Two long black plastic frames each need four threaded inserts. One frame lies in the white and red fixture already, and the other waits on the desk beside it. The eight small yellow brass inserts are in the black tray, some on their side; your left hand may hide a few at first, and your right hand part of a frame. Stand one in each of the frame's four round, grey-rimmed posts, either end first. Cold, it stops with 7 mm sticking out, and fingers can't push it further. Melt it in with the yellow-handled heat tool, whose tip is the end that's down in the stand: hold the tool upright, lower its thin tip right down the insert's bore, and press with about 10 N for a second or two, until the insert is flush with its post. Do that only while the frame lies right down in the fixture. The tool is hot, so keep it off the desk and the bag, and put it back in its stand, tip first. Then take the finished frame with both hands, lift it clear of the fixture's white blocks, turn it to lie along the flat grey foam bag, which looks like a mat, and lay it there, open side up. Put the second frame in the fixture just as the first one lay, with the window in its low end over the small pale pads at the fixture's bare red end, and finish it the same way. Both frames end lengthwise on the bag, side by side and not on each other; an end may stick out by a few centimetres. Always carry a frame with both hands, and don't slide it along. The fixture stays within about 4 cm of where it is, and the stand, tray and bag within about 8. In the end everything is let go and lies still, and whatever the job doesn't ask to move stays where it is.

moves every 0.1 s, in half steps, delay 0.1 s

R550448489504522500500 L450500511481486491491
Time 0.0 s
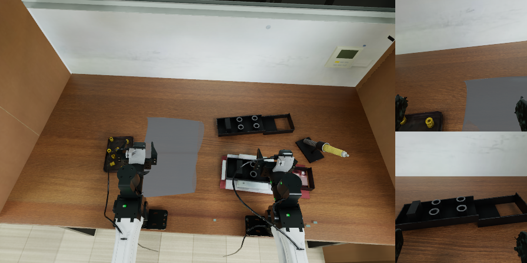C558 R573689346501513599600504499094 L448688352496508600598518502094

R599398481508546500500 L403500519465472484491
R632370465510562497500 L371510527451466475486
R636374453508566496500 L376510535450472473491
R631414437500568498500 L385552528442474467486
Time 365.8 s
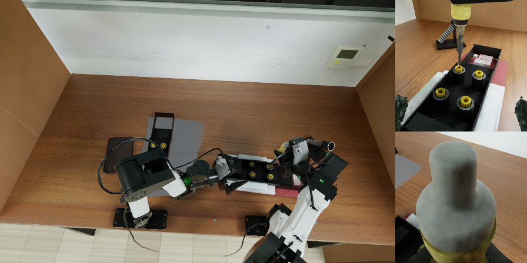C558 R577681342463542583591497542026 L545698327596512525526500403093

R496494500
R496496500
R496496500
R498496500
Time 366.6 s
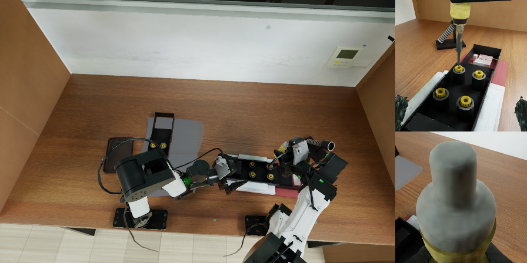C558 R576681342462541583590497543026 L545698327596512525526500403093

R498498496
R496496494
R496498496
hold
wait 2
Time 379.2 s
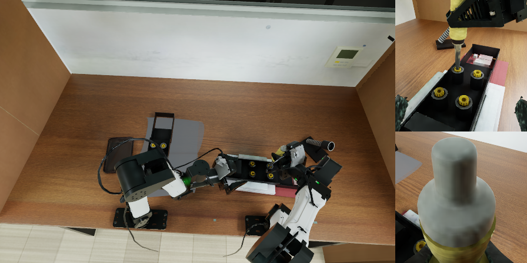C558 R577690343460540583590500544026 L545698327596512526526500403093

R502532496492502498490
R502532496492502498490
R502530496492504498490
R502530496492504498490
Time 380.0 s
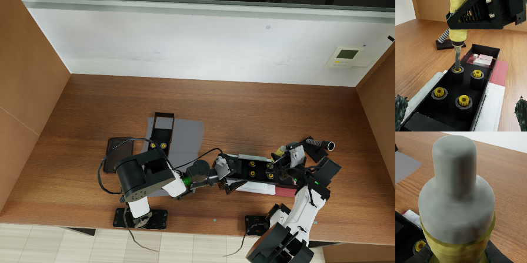C558 R577690344460539583590500544026 L545698327596512526526500403093

R502532494490502499490
R502532494490504499490
R502530494490504499490
R504532494490504499490
R504532494490504499490
R504532494490504499490
R502532494490504499490
R502530494490504499490
R502532494490504499490
R504532494490504499490
R504532494490504499490
R504530494490504499490
R504530494490504499490
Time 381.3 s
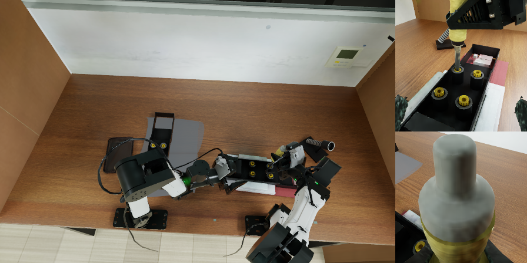C558 R577690344460539583590500544026 L545698327596512526526500403093

R504530494490504499490
R504530496490504497490
R502530496492504496490
R504530494490504499490
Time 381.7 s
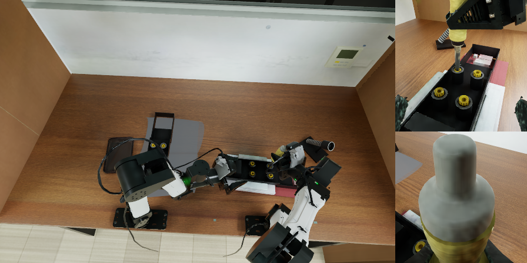C558 R577690344460539583590500544026 L545698327596512526526500403093

R504532494490504499490
R504530494490504497490
R504530496490504499490
R504530496490504497490
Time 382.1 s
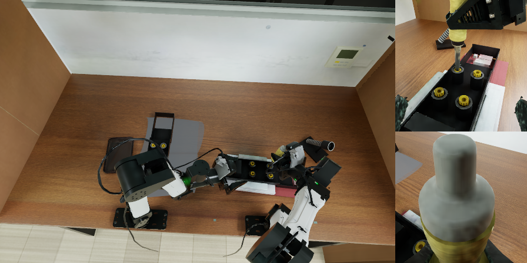C558 R577690344460539583590500544026 L545698327596512526526500403093

R504530494490504499490
R506504504494504494490
R507478514498504492490
R507464518498504492490
R507452518498504492490
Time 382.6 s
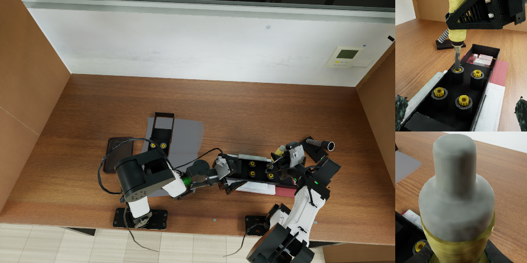C558 R576690344461541582590500543026 L545698327596512526526500403093

R507442514502504494490
R507434514506502494490
R505426512510500491490
R503420512512498491490
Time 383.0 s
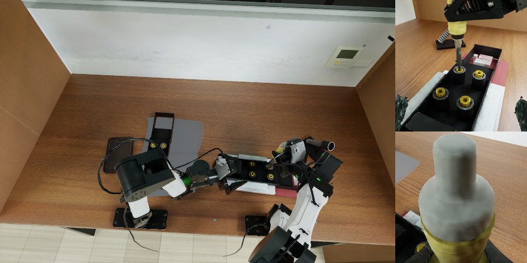C558 R577686344462545581591503541026 L545698327596512526526500403093

R498432508510498493490
R496448502506498498490
R496460502506498496490
R498460506510496493490
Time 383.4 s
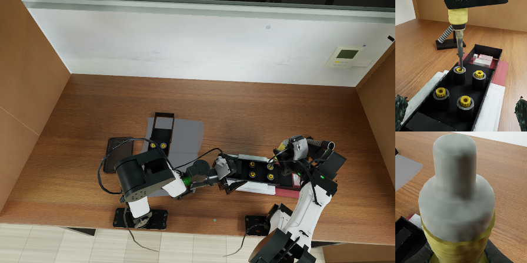C558 R576684344462546580591506540026 L545698327596512526526500403093

R501458510512496491490
R501456510512496491490
R501456510514496491490
R501458510514496491490
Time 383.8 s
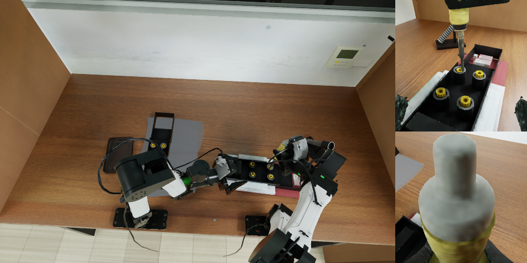C558 R577682344462546580591506540026 L545698327596512526526500403093

R498468508510496493490
R498478506508496496490
R498486504506498498490
R498492502
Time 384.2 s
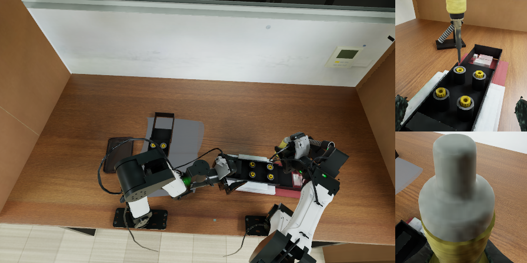C558 R577679345462544581591502541026 L545698327596512526526500403093

hold
hold
hold
hold
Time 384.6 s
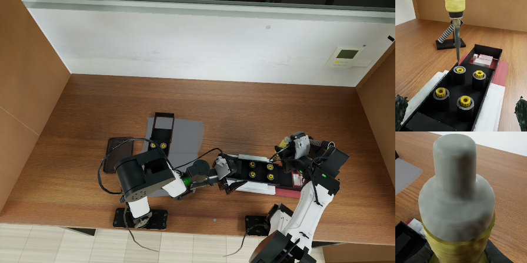C558 R577679345462544581591502542026 L545698327596512526526500403093

hold
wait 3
R494498468506500496490
R487494439510498491490
R484492423517496485490
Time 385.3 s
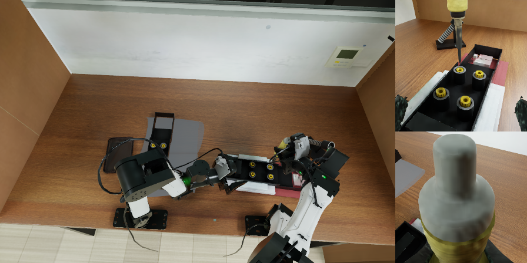C558 R575679342462544581591504541026 L545698327596512526526500403093

R486490427523492479490
R494498458525490477490
R501504488528486470490
R500508498519488479490
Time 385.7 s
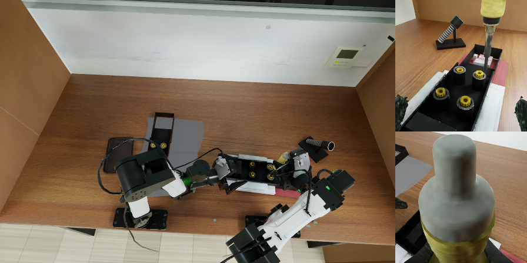C558 R573678331464540584591496541026 L545698327596512526526500403093

R498512498510494491490
R498516496
R498518496
R498518496498500508490
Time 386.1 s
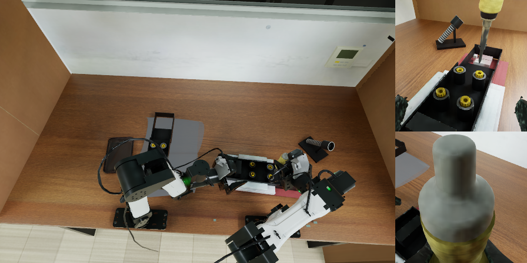C558 R573677331464539585589487543026 L545698327596512526526500403093

R496518496496500508490
R498514498498500506490
R498510498
R500506500
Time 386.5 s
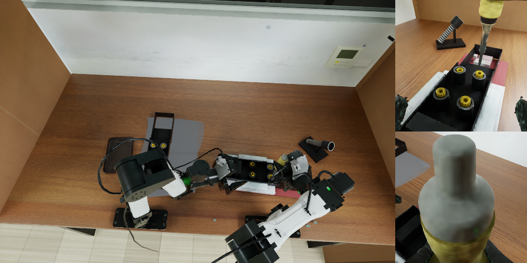C558 R573679331464538585589489543026 L545698327596512526526500403093

hold
hold
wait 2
R506508502494500508490
R512516505489500515490
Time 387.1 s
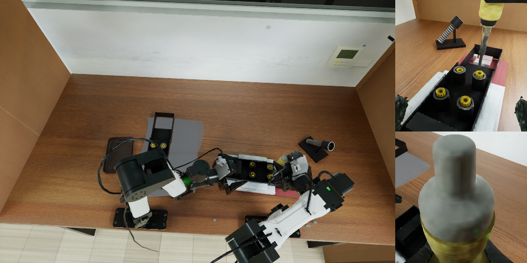C558 R573680331463538585590491543026 L545698327596512526526500403093

R512514505491500511490
R508506504
hold
hold
